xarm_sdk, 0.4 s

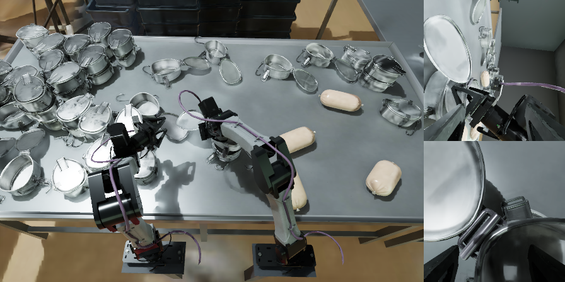R 468 35 117, 48 10 -87, 27 -96 4, 61. L 414 219 223, 76 -64 -15, 17 -3 99, 53. Camera -125 39 969, 54 0 -84, 2 -100 2
right.set_servo_cartesian([468.0, 34.6, 117.5, 177.4, -29.1, 17.0])
right.set_gripper_position(582)
left.set_servo_cartesian([414.2, 219.1, 223.2, 98.4, 4.9, 50.5])
left.set_gripper_position(507)

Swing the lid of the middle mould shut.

right.set_servo_cartesian([450.3, 31.9, 123.3, 178.0, -27.0, 15.8])
right.set_gripper_position(680)
left.set_servo_cartesian([414.2, 219.1, 223.1, 98.5, 4.8, 50.5])
left.set_gripper_position(518)
